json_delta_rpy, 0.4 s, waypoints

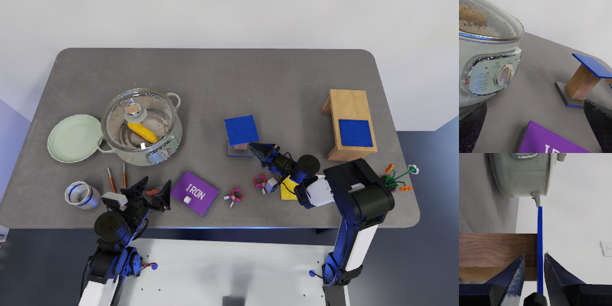R 360 -52 109, 52 85 -1, 1 1 100, 17. L 224 229 131, 92 -34 -21, -23 -87 43, 88. Camera -2 10 855, 41 1 -91, 4 -100 0

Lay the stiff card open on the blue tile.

{"right": {"position": {"x": -40.7, "y": -77.9, "z": 2.7}, "rotation": {"roll": 4.0, "pitch": 22.4, "yaw": -10.4}, "grip": 0.34}}
